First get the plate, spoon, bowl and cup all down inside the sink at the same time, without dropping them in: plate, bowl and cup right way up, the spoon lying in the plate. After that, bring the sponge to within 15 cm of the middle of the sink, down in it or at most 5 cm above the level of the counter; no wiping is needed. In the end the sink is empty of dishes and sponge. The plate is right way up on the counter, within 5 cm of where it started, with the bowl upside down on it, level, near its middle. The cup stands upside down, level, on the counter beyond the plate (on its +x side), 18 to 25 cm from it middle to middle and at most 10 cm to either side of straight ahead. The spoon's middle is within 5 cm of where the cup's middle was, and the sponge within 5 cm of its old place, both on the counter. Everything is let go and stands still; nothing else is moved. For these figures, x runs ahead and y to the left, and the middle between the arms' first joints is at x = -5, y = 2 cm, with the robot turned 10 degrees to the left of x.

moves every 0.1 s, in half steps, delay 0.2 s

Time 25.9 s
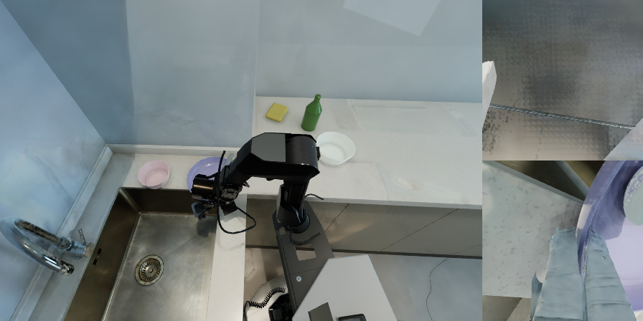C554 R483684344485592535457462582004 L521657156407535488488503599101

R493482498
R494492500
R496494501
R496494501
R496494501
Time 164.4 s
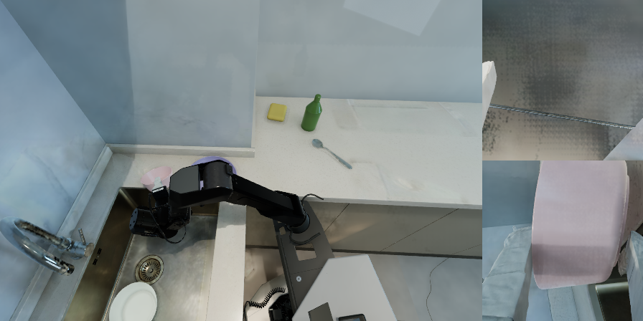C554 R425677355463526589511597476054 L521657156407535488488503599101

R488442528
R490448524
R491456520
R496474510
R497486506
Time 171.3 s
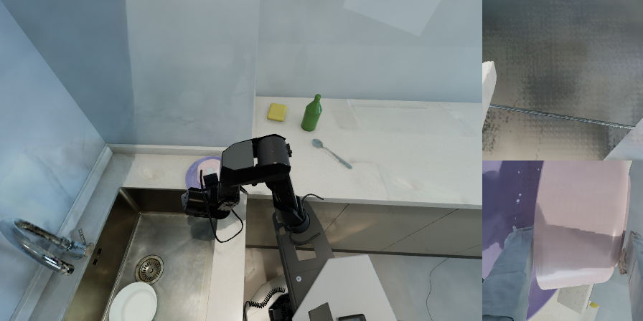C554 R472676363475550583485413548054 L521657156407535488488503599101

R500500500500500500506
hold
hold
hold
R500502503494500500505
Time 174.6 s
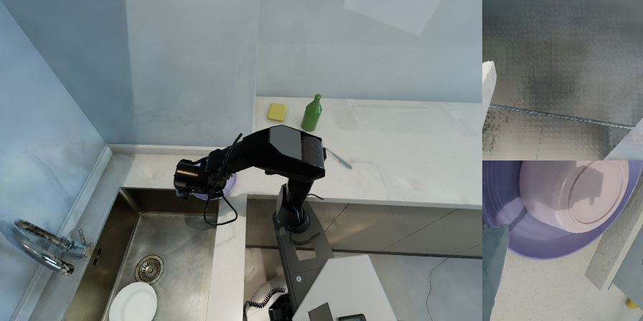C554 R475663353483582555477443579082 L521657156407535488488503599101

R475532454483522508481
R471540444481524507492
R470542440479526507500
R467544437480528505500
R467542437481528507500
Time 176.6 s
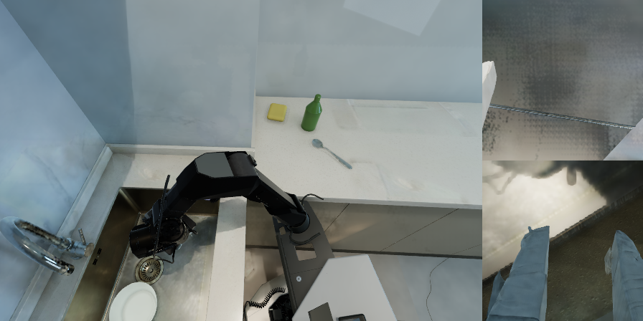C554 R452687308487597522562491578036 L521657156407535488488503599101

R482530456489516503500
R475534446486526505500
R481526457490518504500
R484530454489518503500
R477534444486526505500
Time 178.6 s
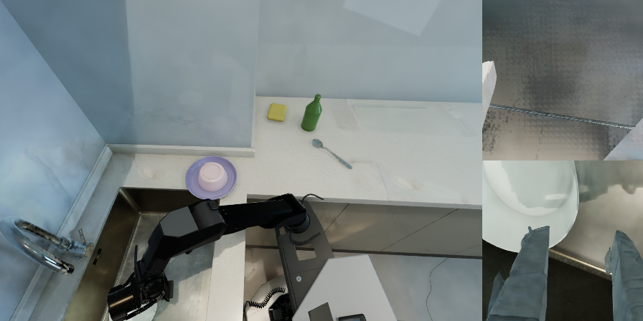C554 R430713269473596498595527514036 L521657156407535488488503599101

R496526493
R499522496
R497522497
R496520496
R496522496
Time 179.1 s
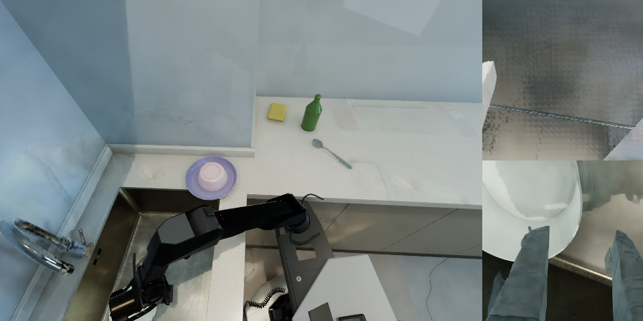C554 R429717267472596498595528512036 L521657156407535488488503599101

R499516499
R500510500
R500506500
R500504500
R500504500
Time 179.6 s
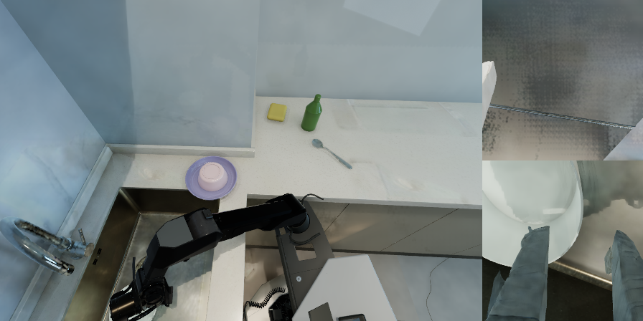C554 R428720266472596498595528512036 L521657156407535488488503599101

R500504500
R500504500
R500504500
R500504500
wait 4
R500518497
R497536494
R496556496
R493564498
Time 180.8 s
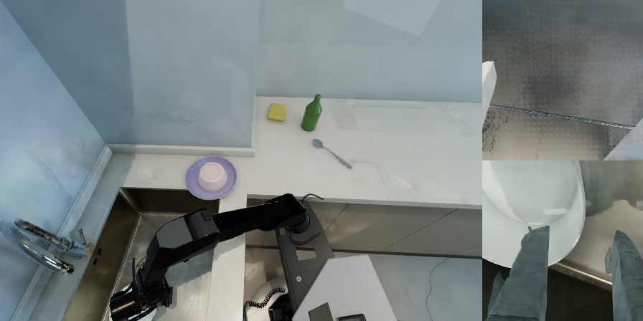C554 R428722266472596497595528512036 L521657156407535488488503599101

R496546501
R499536501
R496532499
R496520499500500500464
R501512501501500499464
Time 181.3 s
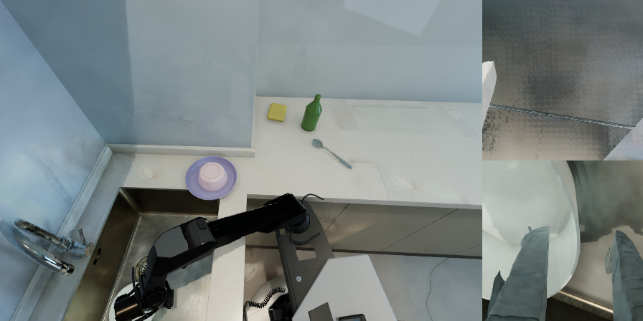C554 R426732265472596497595528512036 L521657156407535488488503599101

R503504500501500499479
hold
hold
hold
R503480500
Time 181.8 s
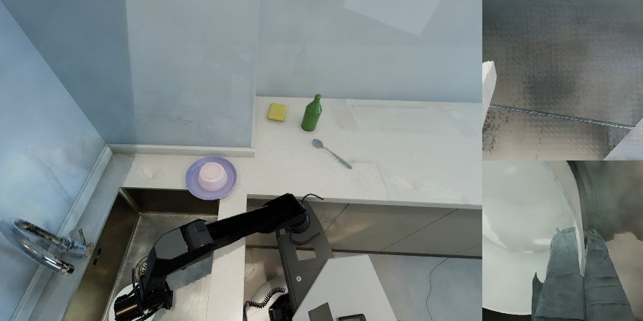C554 R425734265472596497595528511004 L521657156407535488488503599101

R503460500
R500450500
R492446497
R489458494
R490474493
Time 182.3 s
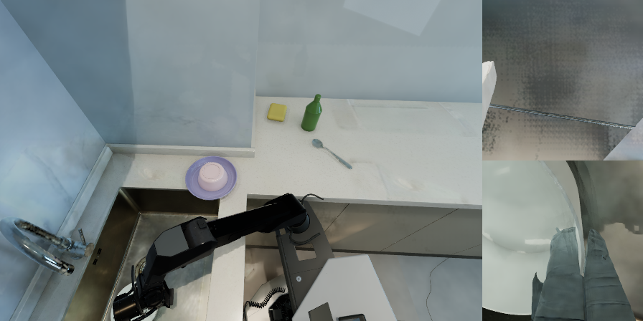C554 R427730266475597499596525512004 L521657156407535488488503599101

R494486494
R496490496
R494490497
R494490497
R494490497
R494490497
R494490497
R496492496
R497494497
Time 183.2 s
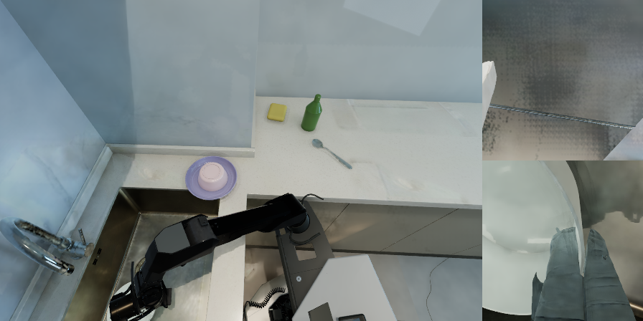C554 R426726266474597498596526512004 L521657156407535488488503599101

hold
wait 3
R499480501
R500460503
R500428514500504500497
R500408525499506501497
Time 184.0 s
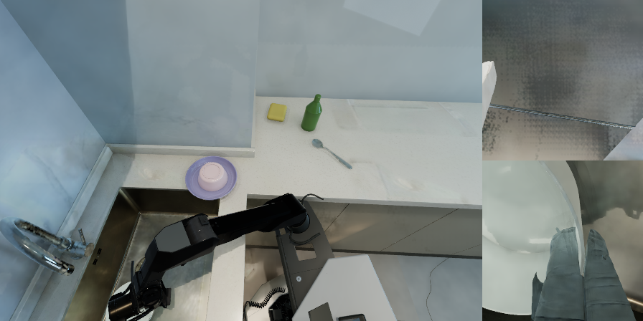C554 R426724266474597498596526512004 L521657156407535488488503599101

R499400551499512501497
R502402574499518501497
R505414595500522500497
R508422601500524500497
R508436589500522500497
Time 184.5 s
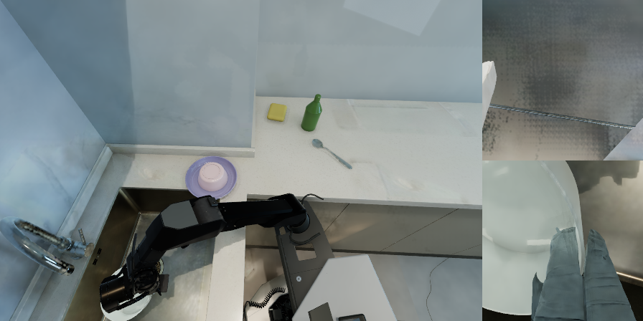C554 R428706276475597501597525503004 L521657156407535488488503599101

R507446579500518500497
R509456572500516500497
R506472547500510500497
R506474547500512500497
R506470555500514500497
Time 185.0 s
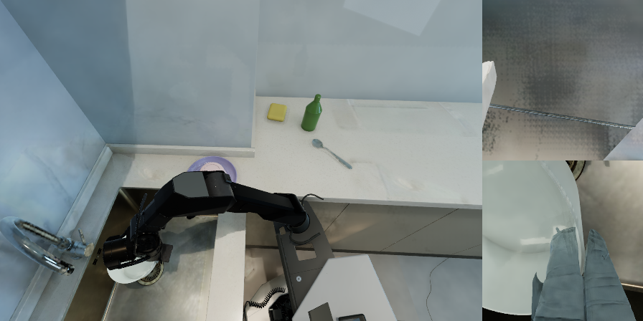C554 R430694296476597505596524488004 L521657156407535488488503599101

R507464571501518499497
R505474548500512500497
R502472545500510503497
R502466554500512503497
R502460571501516501497
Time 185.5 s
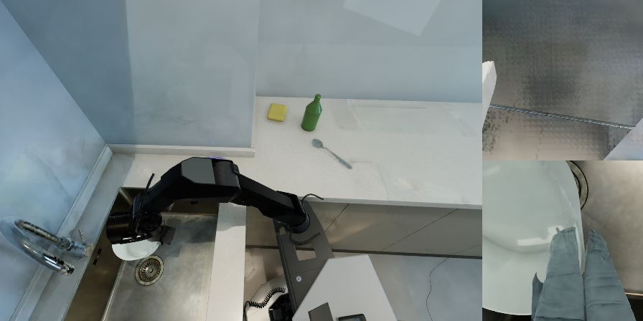C554 R431688307477597508595524478004 L521657156407535488488503599101

R501472547501510501497
R498472544501510504497
R500468555500512503497
R500460572501516504497
R498472549501510504497
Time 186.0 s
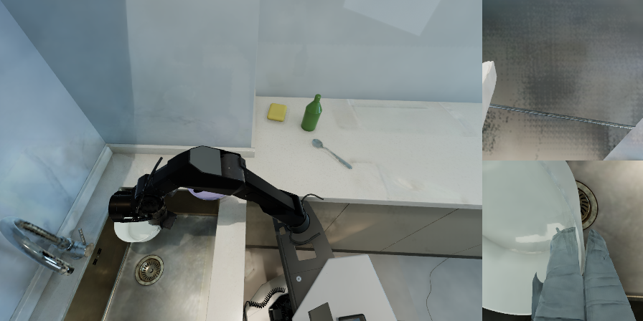C554 R432681319477597510592525470004 L521657156407535488488503599101

R501478547500510503497
R502480559499514501497
R500476578501518501497
R500484581501518501497
R502494574499516501497
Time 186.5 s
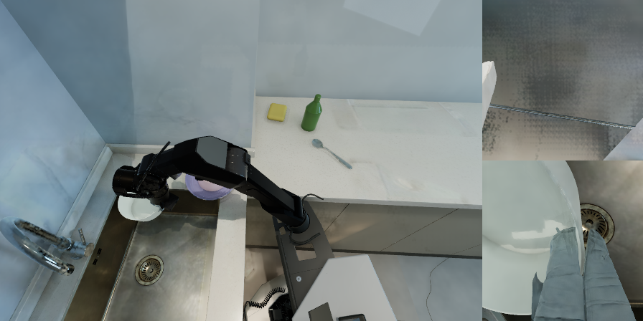C554 R432675333476596513587527460004 L521657156407535488488503599101

R503502567499516499497
R503504544499510499497
R501518530499506499497
R500524523
R501528521499504499497
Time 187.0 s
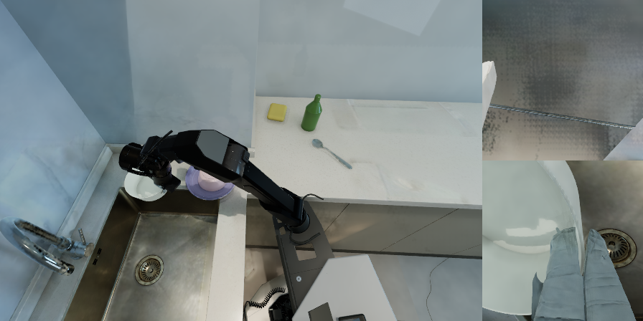C554 R432673347477596515582528450004 L521657156407535488488503599101

R504526518
R504520513
R501516507
R501518504
R501520501
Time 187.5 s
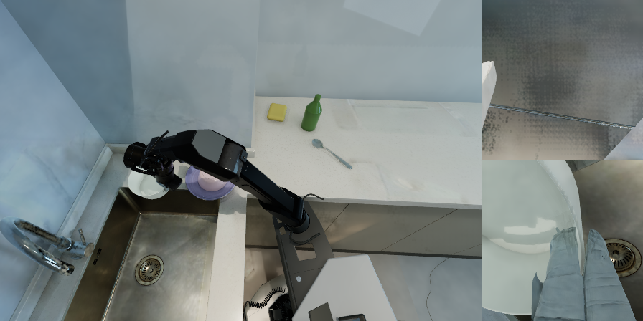C554 R432677350477596516581528448004 L521657156407535488488503599101

R501522501
R501518501
R501512501
R501506501
R501504501
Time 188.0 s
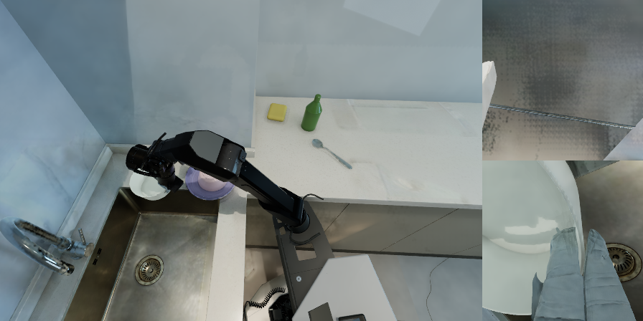C554 R432680351477596516581528448004 L521657156407535488488503599101

R501504501
R501504501
R501504501
R500504500
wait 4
R501502501500502500533
R501502501500502500533
R503502500499502499524
R503504500499500499506
R503504500
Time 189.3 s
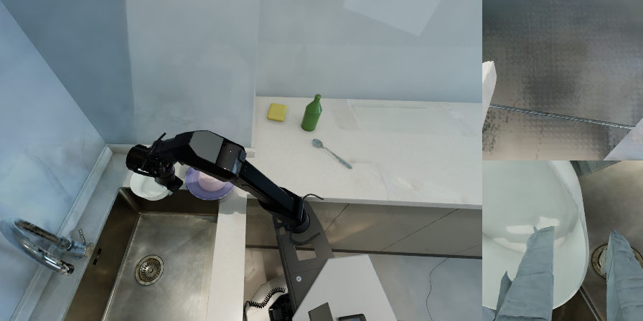C554 R432681351476596516580528448033 L521657156407535488488503599101

R504504499
R504504499
R504504499
R504502499
R504502499
R504504499
R504504499
R504504499
R503502500
hold
R503502500
R504504499
R503504497
R501502499
hold
R509480497
R513458493
R507450487508504506500
R500450486517510514500
R495474477522512520500
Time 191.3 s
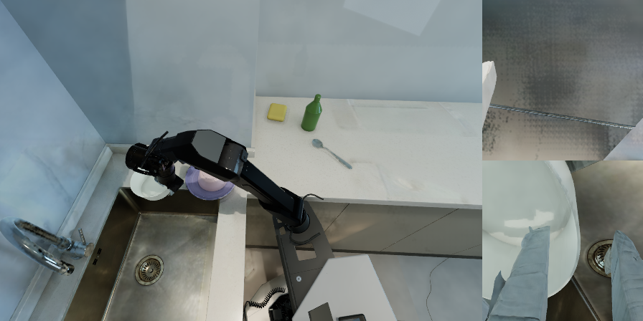C554 R433677350477596516580528447036 L521657156407535488488503599101

R491494476526512525500
R492508474528512523500
R492512474526512522500
R492516474525512523500
R493518476524512524500
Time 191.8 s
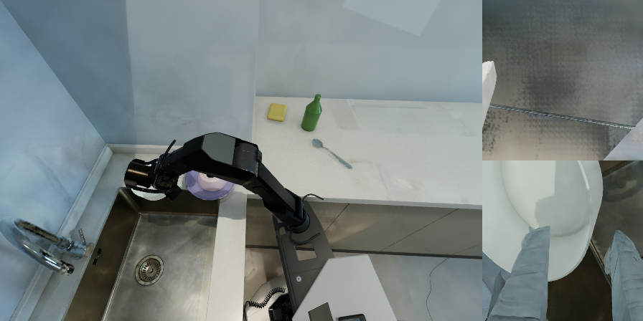C554 R431674347464584541565554447036 L521657156407535488488503599101

R496522476525512523500
R496524476525512523500
R499528476524512522540
R499530479525512520540
R499530479524512519538
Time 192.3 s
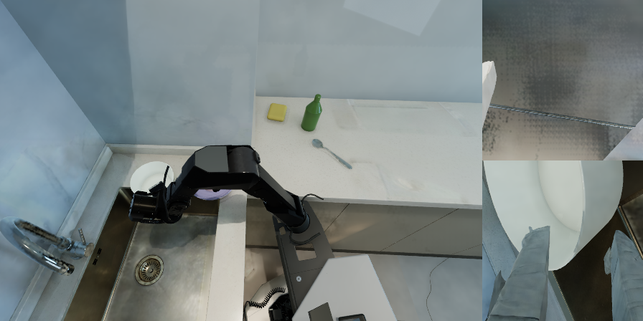C554 R428675343453561564542579455043 L521657156407535488488503599101

R500532480520510514519
R503530483515506510507
R503526486514508509500
R503522489515508510500
R500518489511506509500
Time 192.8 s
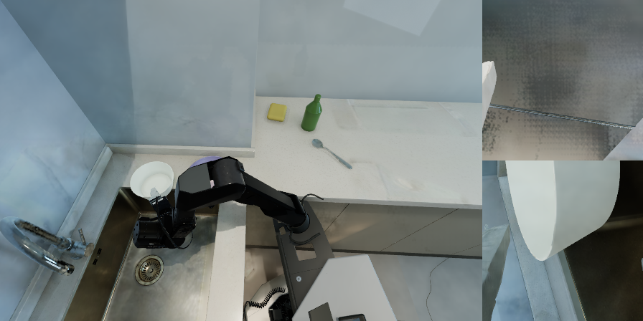C554 R427679340452540578523592467087 L521657156407535488488503599101

R503520492507504504500
R503516492507504504500
R503510494506504503500
R503510497
R503506500
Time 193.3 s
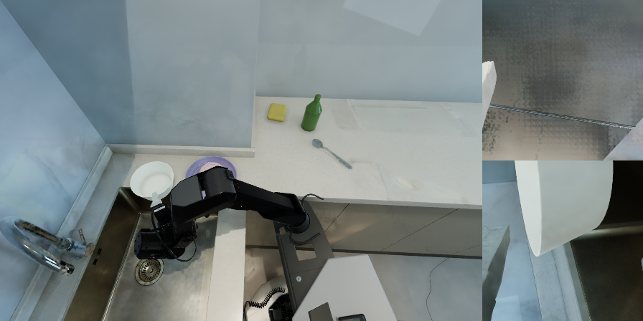C554 R427681338453530583514595474087 L521657156407535488488503599101

hold
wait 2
R493502515501502499500
R485504531503506500500
R481504546504510501500
R478506552503510500500
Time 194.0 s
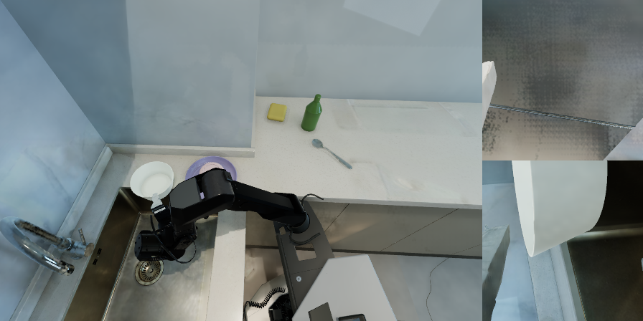C554 R427682339454529584514596475087 L521657156407535488488503599101

R478506555503510500500
R478504555503510500500
R482504545503510500500
R487504538503508500500
R493504521
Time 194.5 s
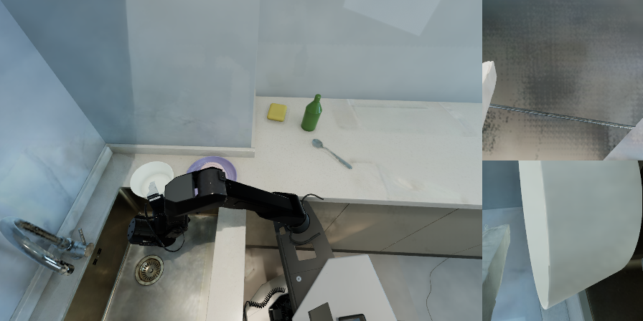C554 R421682351461526588511597476087 L521657156407535488488503599101

R498504510
R499486501
R499470501
R497456503
R494448506
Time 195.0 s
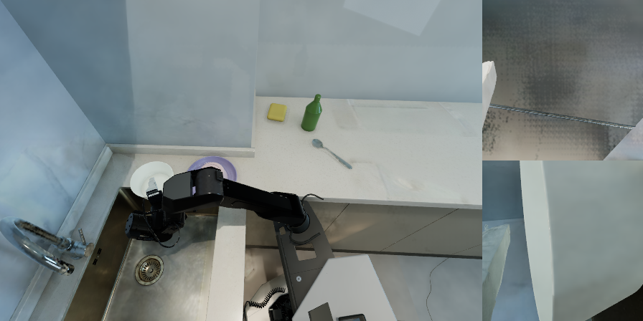C554 R420682354464525590511597477087 L521657156407535488488503599101

R493450513
R493454515
R496470513500502503460
R497482506500502503460
R500492503499500501460
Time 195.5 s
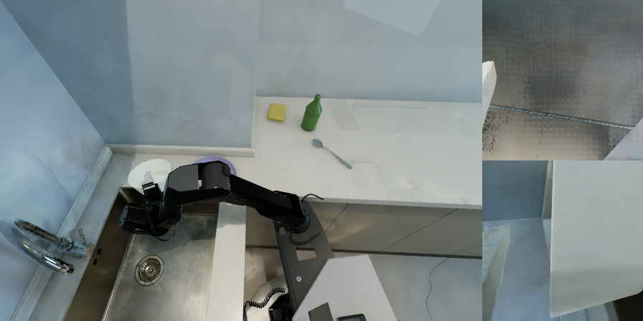C554 R419673356464526590511597477080 L521657156407535488488503599101

R499494501499500501460
R500494503500500503460
R500494503501500501460
R496480510
R494468517
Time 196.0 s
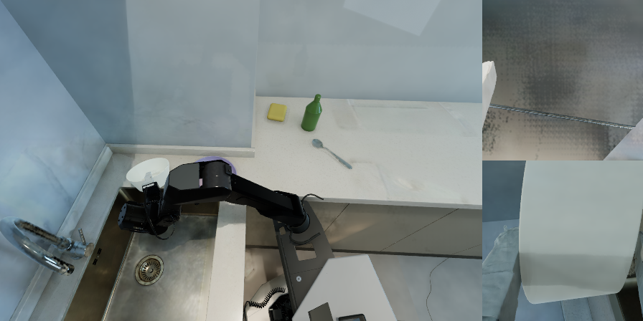C554 R419672356463526589511597476065 L521657156407535488488503599101

R491450525
R490440530
R491444525500502506490
R493454521
R494470511
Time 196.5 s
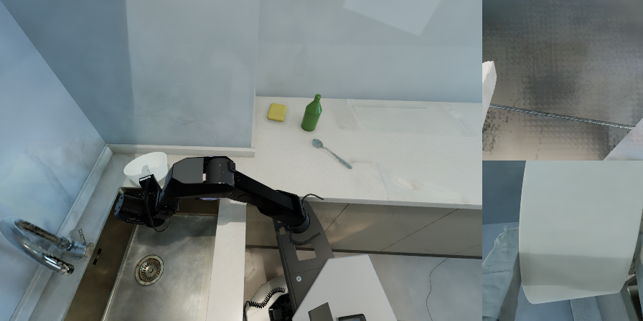C554 R418666360463527589513596476065 L521657156407535488488503599101

R497482506
R500490503
R500490503
R500490503
R500492503
R500492503
R500492503
R500492503
R500490503
R499492501
R500494500
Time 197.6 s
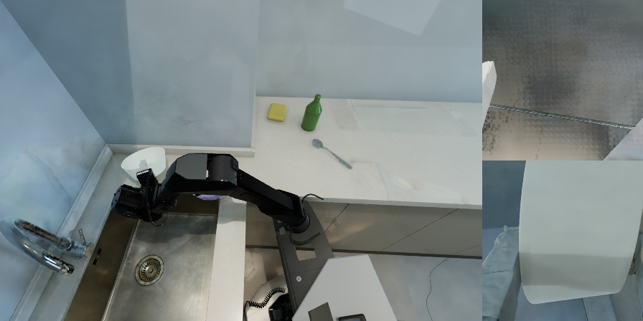C554 R417662362464527589512596476065 L521657156407535488488503599101

hold
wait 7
R500500500510494476490
R500500500519486451490
R499500499530478427490
R499500501536474410490
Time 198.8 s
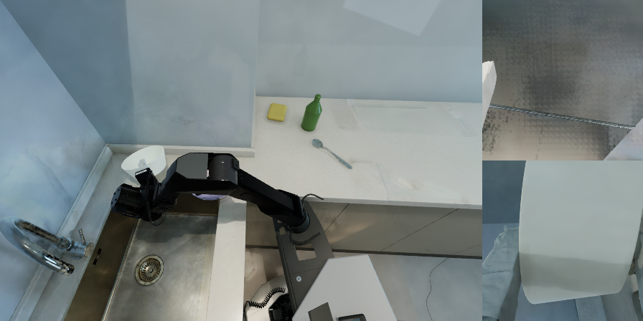C554 R417661362464526589524595482065 L521657156407535488488503599101

R499500501537474409490
R500500500538474407490
R500502500538474407490
R499504499537472406490
R497504500537472406490
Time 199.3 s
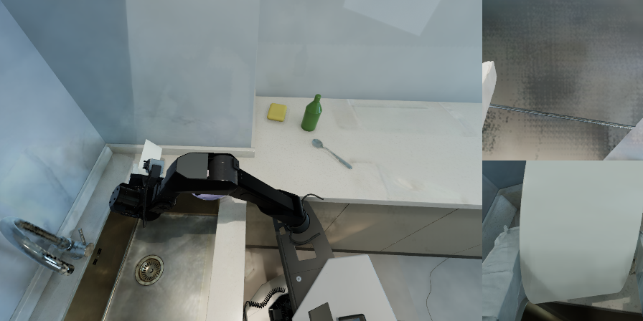C554 R417661362464526589587545522065 L521657156407535488488503599101

R496504499537472406490
R496506499537472406490
R497506497537472406490
R497506497537472406490
R497506497537472406490
